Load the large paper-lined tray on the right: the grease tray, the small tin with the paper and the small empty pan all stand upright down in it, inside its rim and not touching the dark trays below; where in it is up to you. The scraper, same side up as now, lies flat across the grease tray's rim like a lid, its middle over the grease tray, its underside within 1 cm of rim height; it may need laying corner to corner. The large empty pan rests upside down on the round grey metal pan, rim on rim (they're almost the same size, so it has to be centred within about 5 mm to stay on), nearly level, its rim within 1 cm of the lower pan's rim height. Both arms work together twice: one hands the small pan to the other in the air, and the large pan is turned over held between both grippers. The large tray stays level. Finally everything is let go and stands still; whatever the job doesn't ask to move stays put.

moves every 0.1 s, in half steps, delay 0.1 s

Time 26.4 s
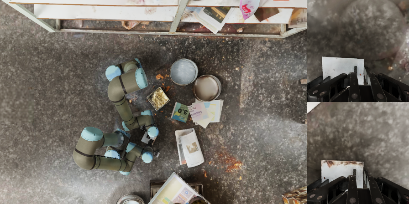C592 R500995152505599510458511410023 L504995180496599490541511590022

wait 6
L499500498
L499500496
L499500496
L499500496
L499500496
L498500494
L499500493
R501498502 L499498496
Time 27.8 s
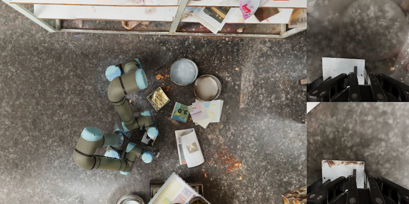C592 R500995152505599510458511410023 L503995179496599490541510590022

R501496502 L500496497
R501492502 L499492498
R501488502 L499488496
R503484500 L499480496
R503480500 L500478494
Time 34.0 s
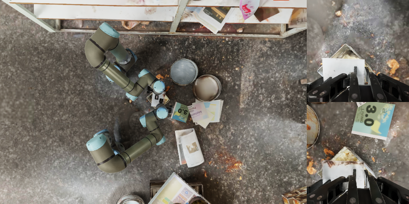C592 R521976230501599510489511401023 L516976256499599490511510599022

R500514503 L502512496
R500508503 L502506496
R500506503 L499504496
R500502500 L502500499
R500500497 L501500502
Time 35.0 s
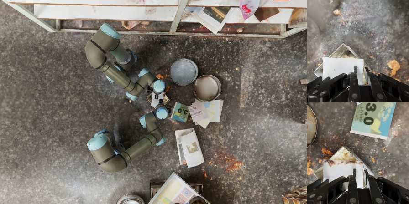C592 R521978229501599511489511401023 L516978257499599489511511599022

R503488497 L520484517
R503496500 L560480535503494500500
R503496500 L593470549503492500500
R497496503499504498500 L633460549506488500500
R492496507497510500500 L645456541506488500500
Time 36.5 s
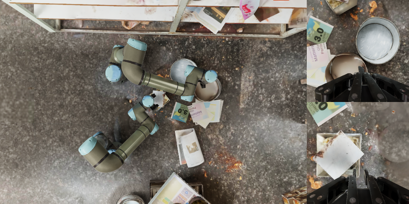C592 R499975241500600500422500437023 L597951279500600499488501599000

L545488512
L521492506
hold
hold
hold
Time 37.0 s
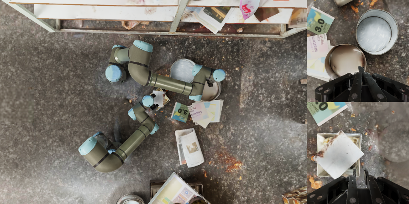C592 R499974241500600500422500438023 L606949280500600500485500599000

hold
R500502500500500500494
R500502500500500500494
R500518500500500500494
R500532500
R499552498
R499560498
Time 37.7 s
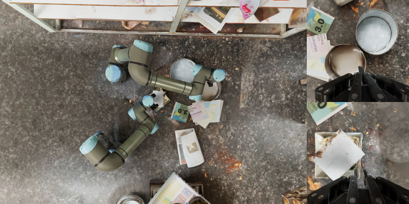C592 R499978241501600500422500438017 L606949281500600500485500599000

R499548498
R499530498
R499510498500500500484
R499506498500500500484
R499502498500500500485
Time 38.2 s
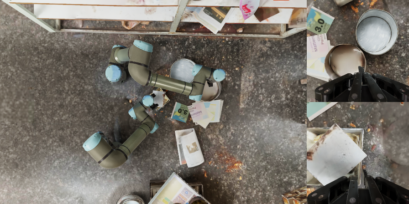C592 R499986241501600500422500438010 L606949281500600500485500599000

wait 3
R499498498
R499494496
R509474477
R521456458
R542436421500498500497
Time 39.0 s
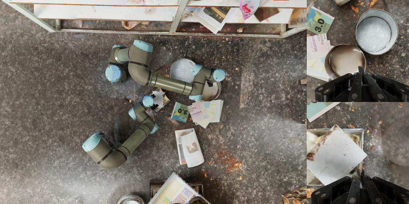C592 R500983239500600500422500437004 L606949281500600500485500599000

R554430395
R564424373500496500497
R564424370502496499497
R563424368502494499497
R560424368
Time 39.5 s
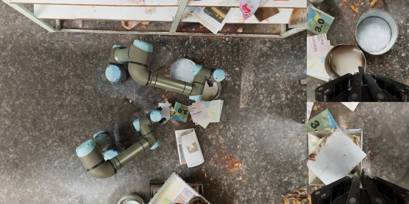C592 R512968214500600500424500435004 L606949281500600500485500599000

R555424368500494500497
R555422368
R550422366500494500497
R549424364
R542422363502494499497
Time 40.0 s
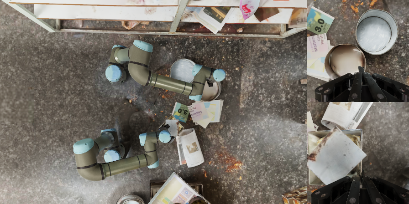C592 R524951183499600500426499432004 L606949281500600500485500599000

R537422362
R531422362500494497497
R528424362
R523426358499496498497
R519428357500496500497
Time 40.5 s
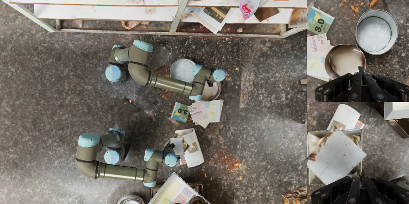C592 R532934152500600500429500430004 L606949281500600500485500599000

R513446356
R507464356500494500497
R502484356
R500492354499494498497
R496498352
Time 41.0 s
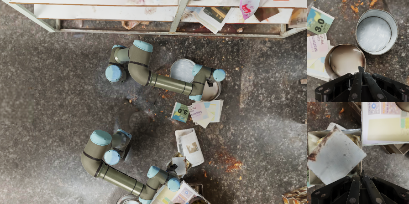C592 R534925119499600500431500427004 L606949281500600500485500599000

R493498352499494498497
R489496350
R489496350500494500497
R489496359
R488498370500496500497
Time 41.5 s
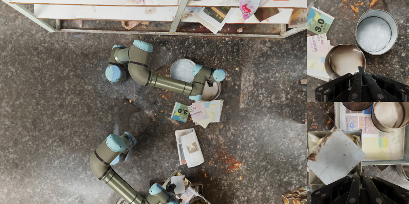C592 R531925086500600500434500425004 L606949281500600500485500599000

R491498410
R495498443
R500498479
R501496489
R500496497
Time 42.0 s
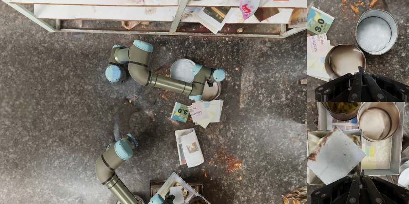C592 R530925070499600500435500424004 L606949281500600500485500599000

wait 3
R500502500
R500506500
R500528500
R497546500
R498564501
R500570500
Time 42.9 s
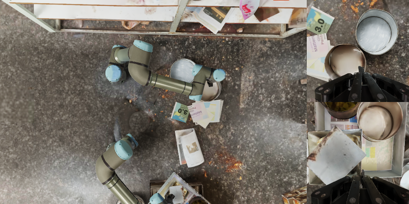C592 R530930070500600500435500424004 L606949281500600500485500599000

R500562503
R500548506
R500530506
R501522504
R500518503
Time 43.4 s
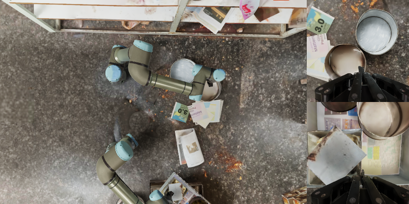C592 R530941070500600500435500424004 L606949281500600500485500599000

R500518503
R500514503
R500508503
R500504503500498500514
R500504503500498500514
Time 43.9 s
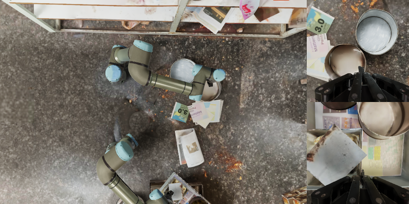C592 R530943070500600500435500424004 L606949281500600500485500599000

R500498503500498500514
R498492501
R501468504502502499500
R505444506502504499500
R522444534506522500500
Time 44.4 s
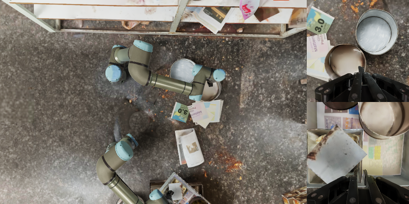C592 R530941071500600500435500424018 L606949281500600500485500599000

R535462562510538502500
R560484602517562507500
R571494621519576510500
R580500637522584513500
R580500637522586516500
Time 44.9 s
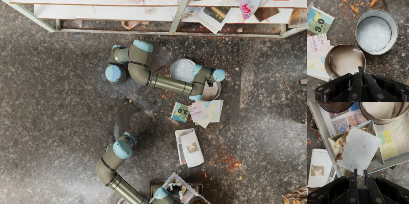C592 R541934089498599511410503456018 L606949281500600500485500599000

R580502637521584519500 L501502502500504500500
R581506639520584523500 L503504503497510500500
R580520640519582525500 L504514507490536498500
R581530639519582528500 L506520510485558495500
R580544637519580531500 L506532516479582491500
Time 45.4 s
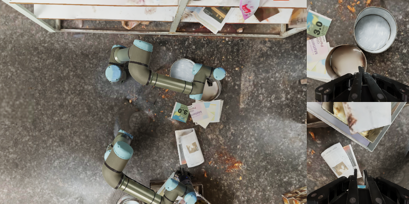C592 R559936121496596529403489522018 L607950281501600496498504600000

R581550636519580534500 L507534518477592486500
R580556637519578537483 L509538519476598481500
R581556639519578540483 L509536519477598477500
R581556639517576544483 L509538519478596474500
R581554639517576547500 L509538519478596469500
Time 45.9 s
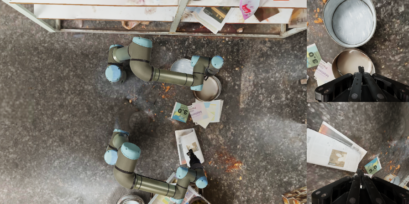C592 R578948152493588547441459569002 L609958285504597477567515573000

R581554639516572549500 L509538519477596464500
R581554639516570552500 L510536521479594460500
R581556639516568555500 L508536522480592456500
R580556637515568556500 L509536519481590453500
R578556639514564559500 L509536519482588449500
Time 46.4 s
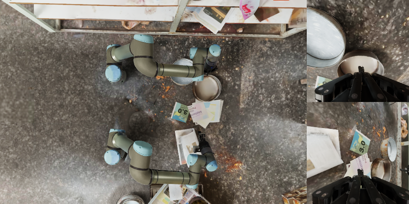C592 R596960184490578562507438578001 L611966290507590456600494505000

R580556637514562562500 L509536519482586446500
R581556639514560565500 L510534521483582441500
R580556637512560566500 L509536519482580439500
R574552631513554563500 L509534519483574438500
R571550624511548562500 L507532518484568439500
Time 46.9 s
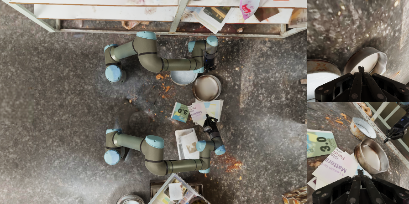C592 R615972215489565575570451553001 L613974295510578438570450449000

R552538590508532546500 L506522513490548455500
R534526560506522532500 L505514509494530471500
R513512524503508513500 L503506503497512487500
R505506512502504506500 L501502502498506494500
L500500500
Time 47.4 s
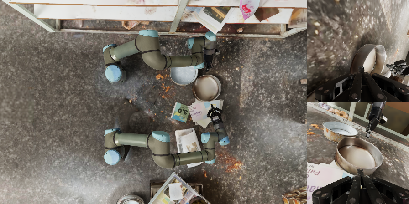C592 R624978231488557581590471534001 L614978297511571430536432437000

hold
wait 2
R498506501 L499506498
R498510501 L499510496
R498528507 L499528490
R496542514 L501540486
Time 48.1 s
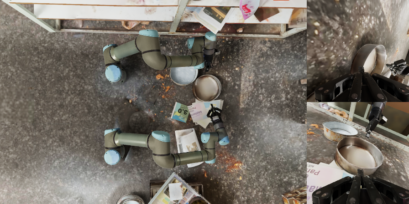C592 R624980231488557581590472533001 L614979297511570430536431437000

R494544518 L501544483
R494538518 L501536483
R496522514 L500522484
R498512510 L501510489
R500502506 L501502492
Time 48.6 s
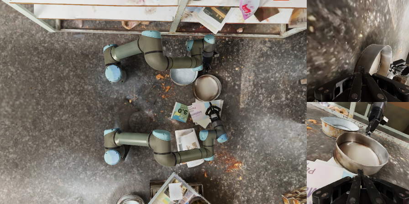C592 R623987235488557581590472533001 L614987294511570430536431437000

R500502506 L502502493
R500500506 L502500493
R501498507 L502500493
R500500506498502501500 L501500492
R500500506 L502500493500502497500
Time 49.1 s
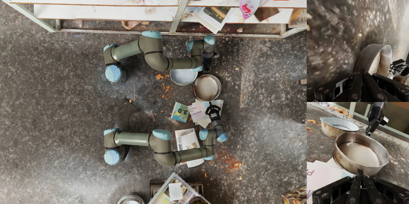C592 R623987236488557581590472533001 L614987293511570430536432437000

R498500504 L500500494502500499500
R498496504500496497500 L500498494501498502500
R498496504 L500498494
R500496506 L500496494
R500500506 L500494494
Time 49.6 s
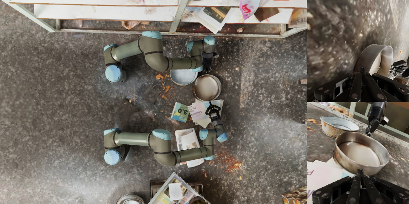C592 R623988236488558581590472534001 L614987292511571431537432436000

R500500506 L500494494
R498498504 L500494494
R498498504 L502496493
R498498504 L502496493
R498498504 L502494493
R498498504 L500494494
R498498504 L500494494
R498498504 L500494494
R498498504 L502494493
R498498504 L502496493
R500494506 L502492493
R500490506 L502486493
R498470507 L502468493
R498452507 L502450493
R498430501 L502430487
R499424496 L501424480
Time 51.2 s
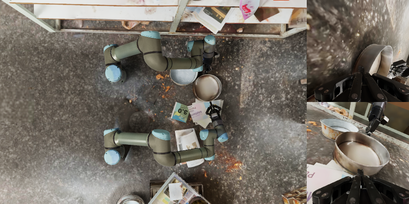C592 R623983236487558581590472534001 L614983292511571431537433436000

R493418480500496500500 L490418464499498498500
R488418468500494500500 L476418452499496498500
R470422460502486499500 L446422441499488498500
R456426459502482499500 L425426438499484498500
R443444459502478499500 L401446435499478498500
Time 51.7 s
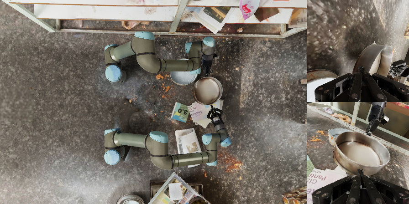C592 R619967229483558580588473539000 L608966285515571431541432439000

R439460460502478499500 L397462436499478498500
R435480461502476499500 L393482434499478498500
R432490461500476500500 L394488436499480498500
R431496467500476500500 L394492439499480498500
R431496473500476500500 L393492444499478498500
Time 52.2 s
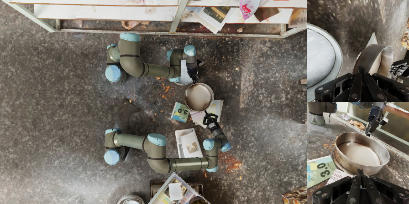C592 R605961219469557576580472554000 L584961272527571435551432447000

R439496487502478499500 L406492459499480498500
R443494499500482500500 L417492472499482498500
R463496506498490501500 L448494486500490497500
R475494508 L468494491
R490496506500498500500 L492494497
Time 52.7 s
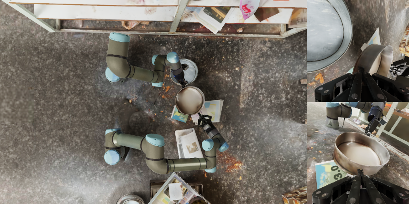C592 R594961216459558571572473564000 L566961265536571439557432454000

R494496505503496497500 L496494495498498501500
R497496505 L502494496
R497496505 L502494496
R497498505 L502494496
R497498505 L502494496
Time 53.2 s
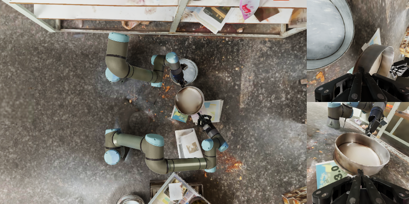C592 R593961216459558571571471565000 L565961265536571440558432455000

R497498505 L502494496
R497498505 L502494496
R498498504 L502492496
R498498504 L502492496
R497498505 L502494496
R497500505 L502494496
R497500505 L502494496
R497498505 L502494496
R497498505 L502494496
R497498505497502505500 L502494496497496503500
R497500505495506510500 L502494496494492505500
R497502505484522527500 L500498497484470524500
R495504504476536542500 L500500497476452539500
R494504502464550563500 L499504496463430558500
R496502501460556569500 L499504496459422565500
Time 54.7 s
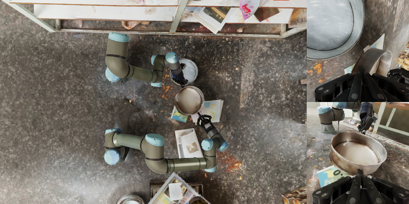C592 R593962216459558570584493554000 L565961266536571440578441477000

R493502501456560575500 L498504494454416572500
R493506501458560574500 L498502491454416572500
R490504501458560574500 L496502490454416572500
R493500501458560574500 L495502491455416573500
R490498501458560574500 L493502492455416573500
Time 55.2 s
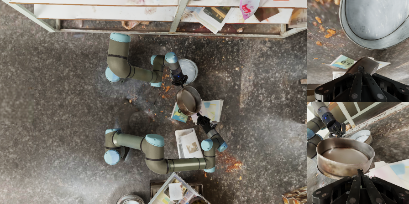C592 R592963215459558570583555504000 L564963265536571440587497549000

R490498501458560574500 L492502491455416573500
R489496502458560574500 L494500490455414571500
R489494502456560575500 L494500490457414572500
R490494501458560574500 L495498488457416572500
R490492498458560574500 L494494487455416571500
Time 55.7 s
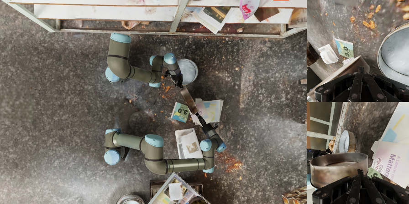C592 R590963215458557571529582450000 L562964265536571440522556580000

R493492498457558572500 L494492487455416571500
R493490498456558575500 L492490488455414571500
R492490499456560575500 L492490491454416572500
R493490501458560574500 L492492494455416573500
R494488502457560572500 L495488494455416571500
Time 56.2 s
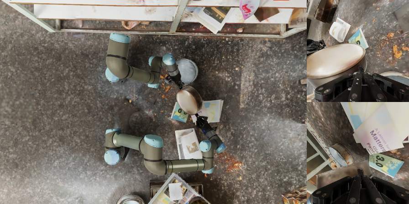C592 R589962214458557570455554429000 L561964263536571440438567541000

R494488502457560572500 L493486492457416572500
R494486502455560573500 L495484491455414571500
R493488504458560574500 L498486491454416572500
R495488504463554567500 L501486492460424564500
R497490505466548559500 L501486492465432557500
